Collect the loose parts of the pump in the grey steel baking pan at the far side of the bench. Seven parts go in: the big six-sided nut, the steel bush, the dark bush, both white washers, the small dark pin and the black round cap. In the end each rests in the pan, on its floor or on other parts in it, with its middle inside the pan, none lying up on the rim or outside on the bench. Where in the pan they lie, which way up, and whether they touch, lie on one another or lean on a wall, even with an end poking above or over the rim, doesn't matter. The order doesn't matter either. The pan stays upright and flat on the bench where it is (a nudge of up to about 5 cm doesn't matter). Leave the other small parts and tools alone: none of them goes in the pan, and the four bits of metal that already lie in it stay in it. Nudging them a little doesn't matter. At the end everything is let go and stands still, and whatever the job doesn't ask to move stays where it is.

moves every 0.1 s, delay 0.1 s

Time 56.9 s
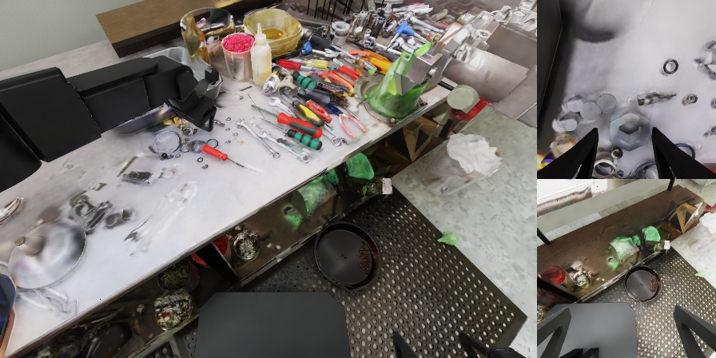C560 R567607240501564577600500499099e575542135 L461623359510598514583499445045e414547293

L500500500500500500484
L500499500500500500490
L500499500500500500490
L500499500500500500490
L499484499
L499469498
L486451500502498499490
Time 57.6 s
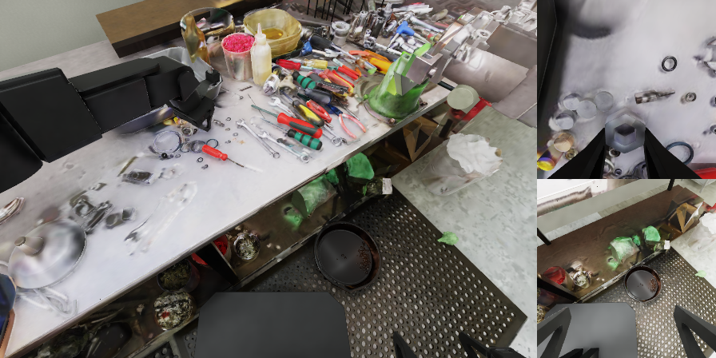C560 R567607240501564577600500499099e575542135 L462623358508599512583500445034e413546293

L468437505504495498490
L442451511504490499490
L431472511504488499490
L426488508502486499490
L421492509501484500490
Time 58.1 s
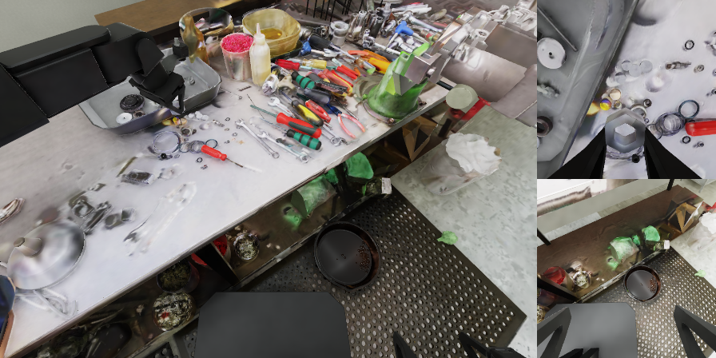C560 R567607240501564577600500499099e575542135 L445607359508599515588500452034e402539287

L418493509501484500490
L420494509501485500490
L428502509501487500490
L437510508501489500490e498503497
L458518507501493499490e504509501
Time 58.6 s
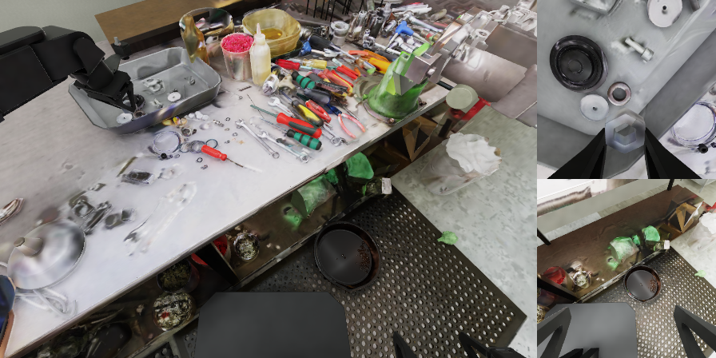C560 R567607240501564577600500499099e575542135 L413610362505599515595500468034e397537283

L478525505501495499490
L499524503
L505515504
L501503504
L496499501
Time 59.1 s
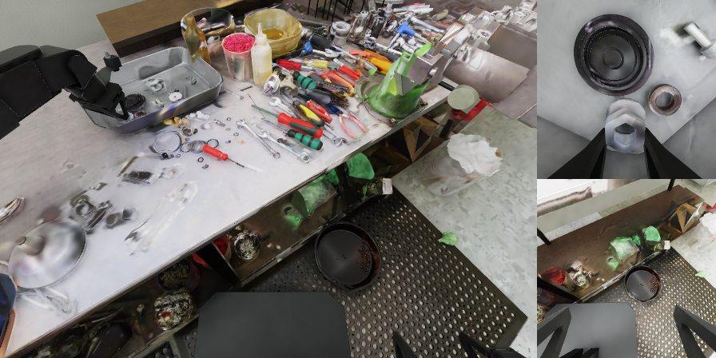C560 R567607240501564577600500499099e575542135 L406619364505598517596499473034e400541284

L497497501
L497497501
L498497501
L498497501
L498498501
L498498501
L498497501
L499498501
L499498500
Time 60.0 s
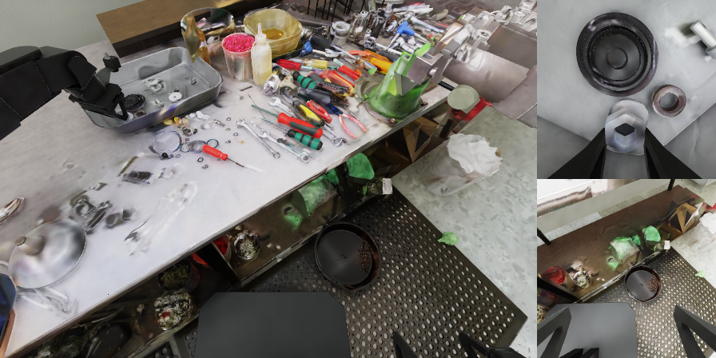C560 R567607240501564577600500499099e575542135 L405620364505599516596500474034e400541285

L499498500
L500498500
L501498501
L501498501
hold
L501499500500500500514
L501499500500500500514
L500499500500500500511
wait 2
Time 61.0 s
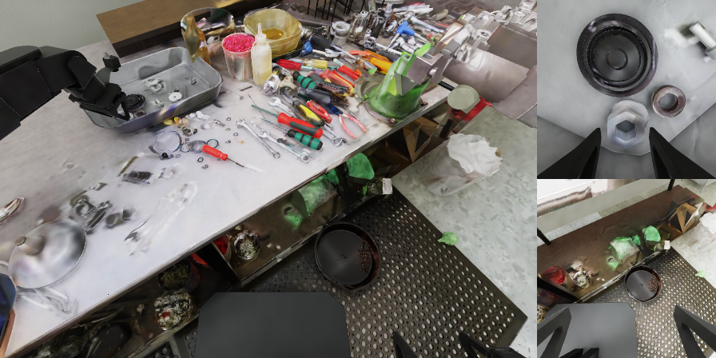C560 R567607240501564577600500499099e575542135 L405620364505598517596499474046e400540284

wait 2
L504479498500501500500
L507458495499502500500
L531455493499512501500
L552463492499519502500
L574484488496526502493
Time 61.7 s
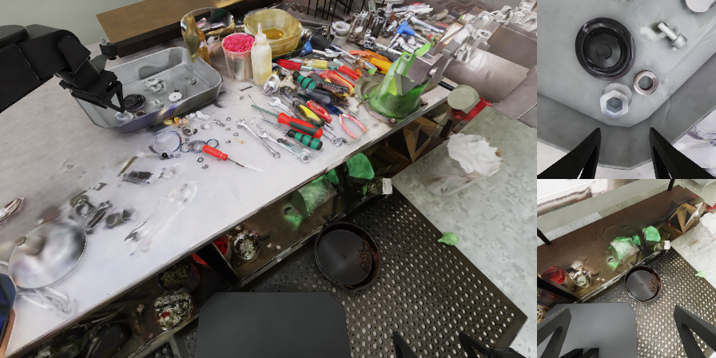C560 R567607241501564577600500499099e575542135 L411608361504599512594500467046e397537282

L579496486493530503493
L579503487493527503500
L578505490495523503500
L556517491497515502500
L536528494499508501500
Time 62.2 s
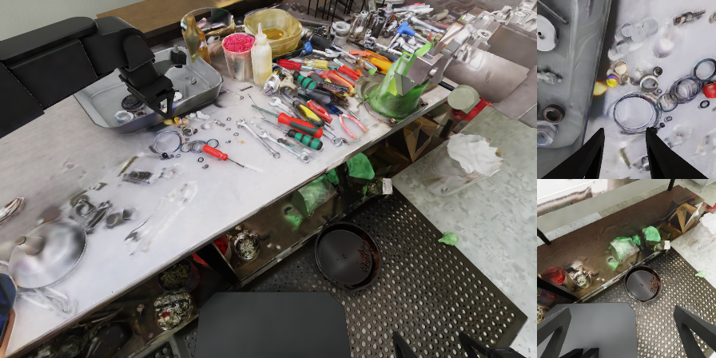C560 R567607240501564577600500499099e575542135 L444607355502600501574500433039e403538289

L514531494498503501500
L504533492497501501500e511504507
L498521496e507499506
L496509497497500503500
L501499503
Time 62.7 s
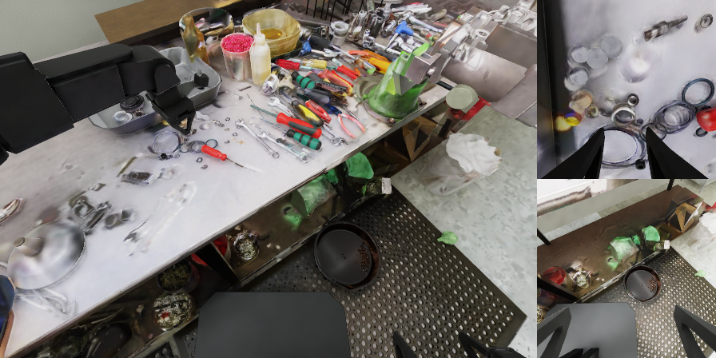C560 R567607240501564577600500499099e575542135 L449618353501600500571500429039e409541292

L503498503
L504499502
L503499502
L502499501
hold
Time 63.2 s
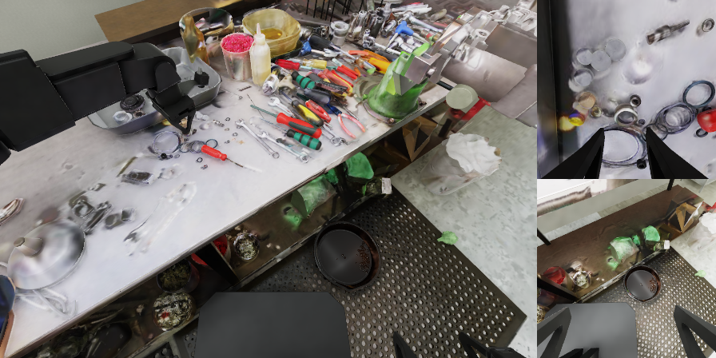C560 R567607240501564577600500499099e575542135 L450618354500600500571500429039e409541292

hold
hold
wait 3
L501502500500496500500
L502504500500492500500
L504507498500494499500
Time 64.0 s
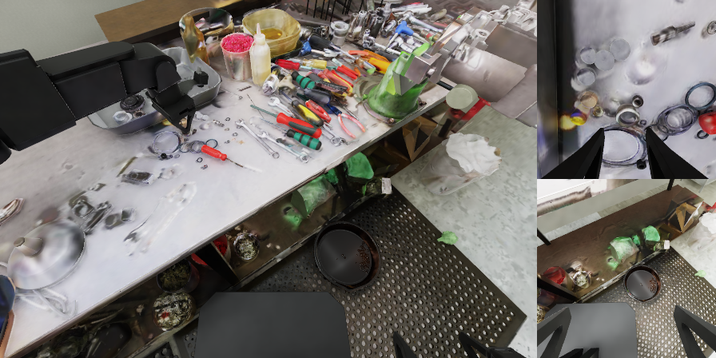C560 R567607240501564577600500499099e575542135 L449618354499600500574501433039e410541293

L505509496500496499500
L504512494
L504512495e503501502
L504509497e504498503
L499508497
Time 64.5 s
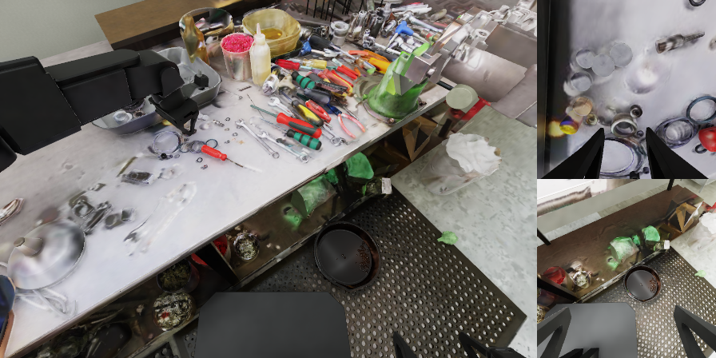C560 R567607240501564577600500499099e575542135 L451622353501600500577499437039e411542293

L499502502
L499502502
L500502501
hold
hold
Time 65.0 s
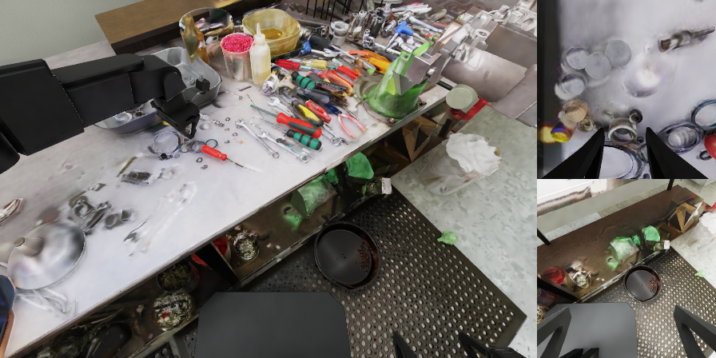C560 R567607240501564577600500499099e575542135 L451624353500600500577500437039e412542293

hold
L500501499500500500472
L500501499500500500472
L500501499500500500485
L500500499500500500489
L500500500500500500489
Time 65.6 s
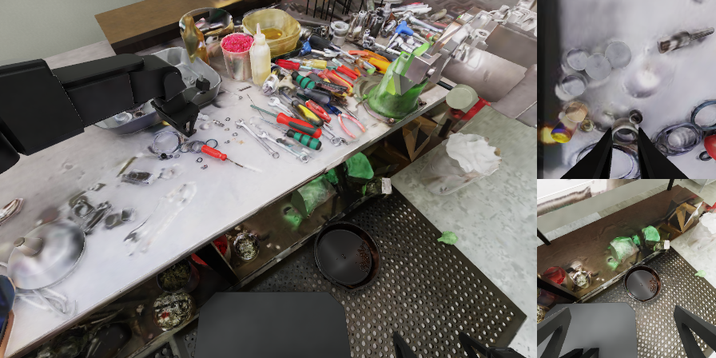C560 R567607240501564577600500499099e575542135 L451624353500600500577500437023e411542293

L500499500500500500489
L500485500
L500471500500499500490
L497455509505488498490
L490444519510476496490
L479457529512471495490
L477475534512471496490e495491499
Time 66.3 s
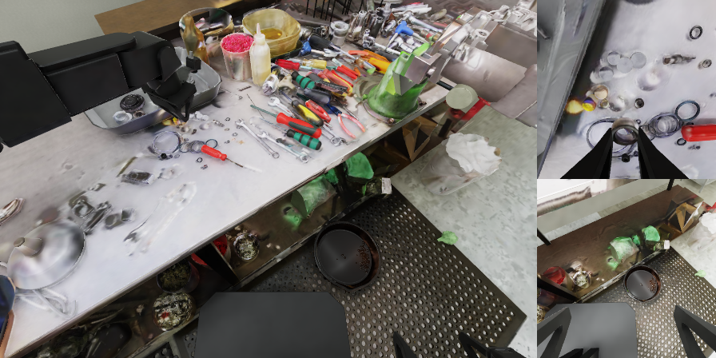C560 R567607240501564577600500499099e575542135 L450610358500600506590502457023e409539293

L477491537511470497490e506498505
L474495541511469498490
L482505540509472496490
L487516537507475495490
L488527523503484498490
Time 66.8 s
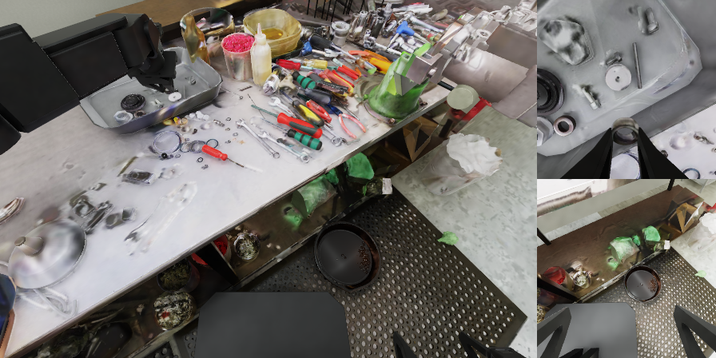C560 R567607240501564577600500499099e575542135 L439607377497596527600501507023e413539295

L490533510499493499490
L491526502498497499490
L492517501499497499490
L496507501
L499503499
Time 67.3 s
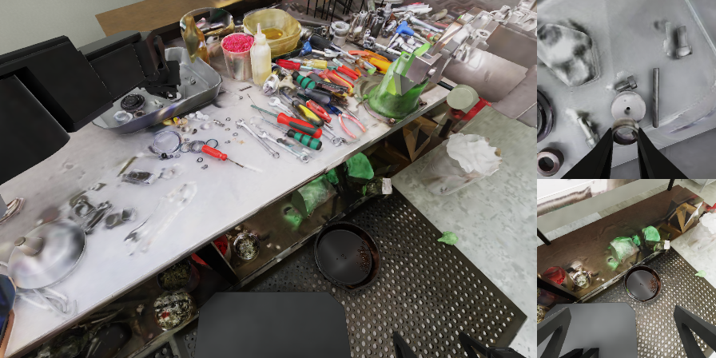C560 R567607240501564577600500499099e575542135 L436618382494596528599501516022e422544299

L502501499
L502501499
L502501499
L502501499
hold
hold
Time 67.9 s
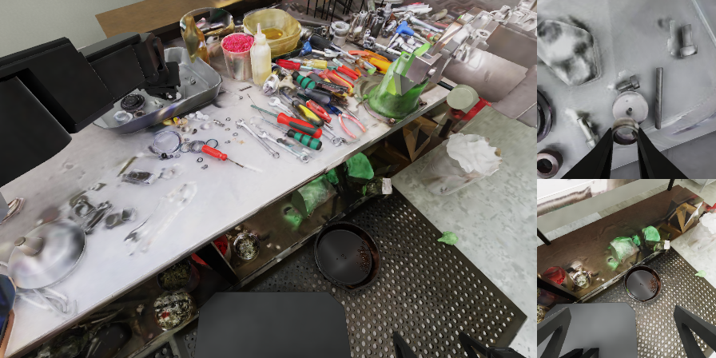C560 R567607240501564577600500499099e575542135 L436619382495596527599500517022e422544299

hold
L501499500500500500514
L501499500500500500514
L501499500500500500511
hold
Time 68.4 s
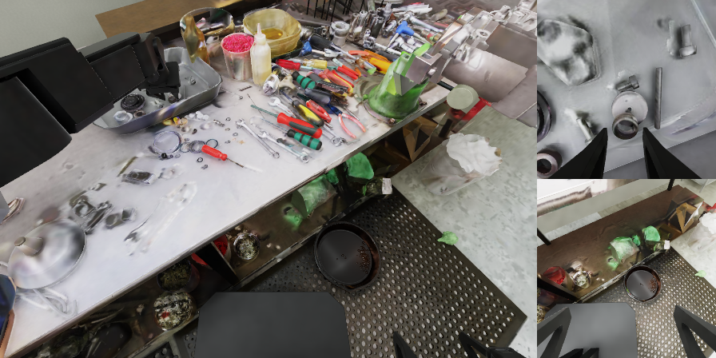C560 R567607240501564577600500499099e575542135 L436619382495596528599500517034e422544299

hold
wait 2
L500481497
L501462494
L502446486502502500540
L493438479504501501540
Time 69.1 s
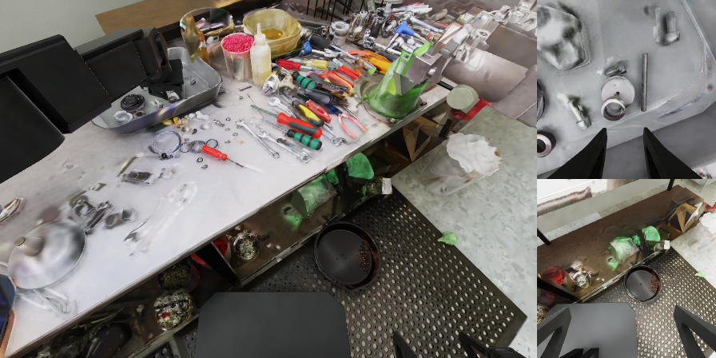C560 R567607240501564577600500499099e575542135 L440613378496597524598499518042e419543297

L496453470504502501540
L501470466503503501521
L505481469501504500509
L502488473501503501500
L495495484e488501489
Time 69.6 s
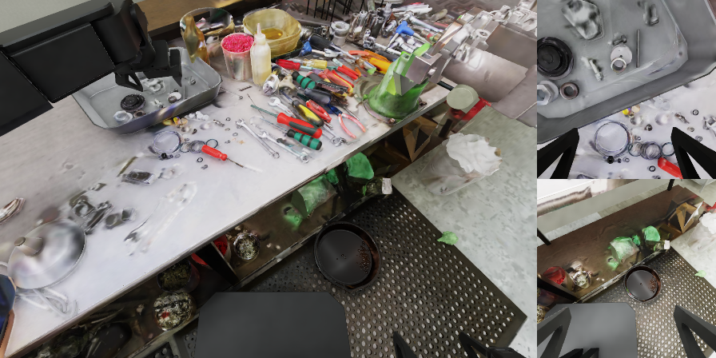C560 R567607240501564577600500499099e575542135 L441596365498596527598497518088e405537290

L493498492
L491499497
L491497499
L491497499
L491497499
L492497499
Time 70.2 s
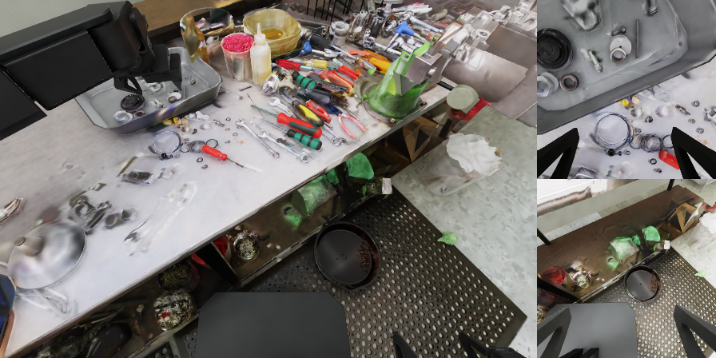C560 R567607240501564577600500499099e575542135 L442596362497596527599498516088e403538288

L494498500
L498499500
hold
hold
hold
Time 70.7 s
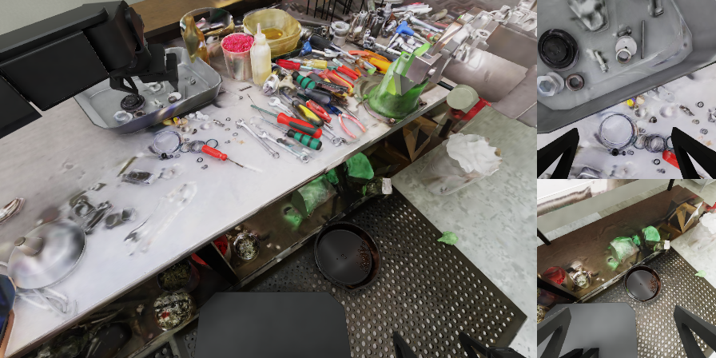C560 R567607240501564577600500499099e575542135 L440596362496596527599499517088e402537287

hold
hold
hold
hold
hold
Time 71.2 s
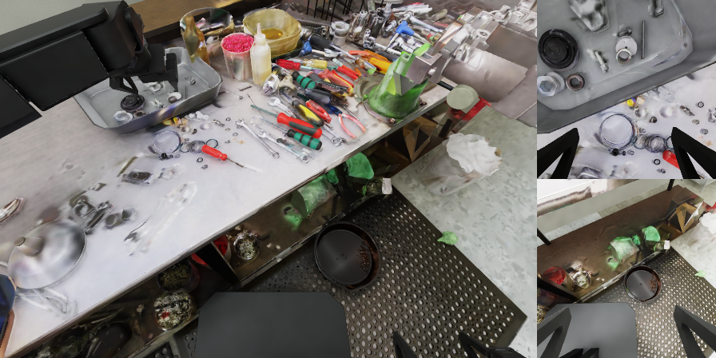C560 R567607240501564577600500499099e575542135 L440596362496596527599499517088e402537287

hold
hold
hold
hold
hold
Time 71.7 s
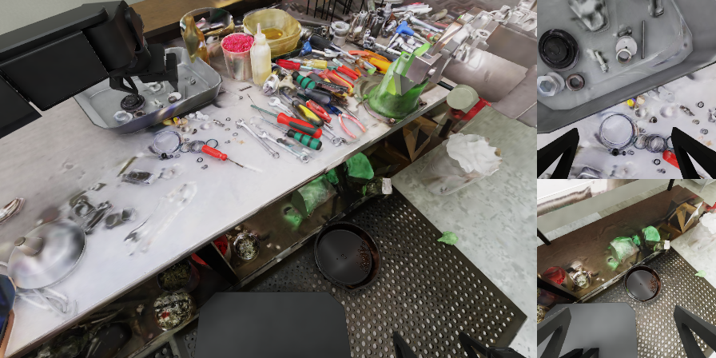C560 R567607240501564577600500499099e575542135 L440596362496596527599499517088e402537287

done
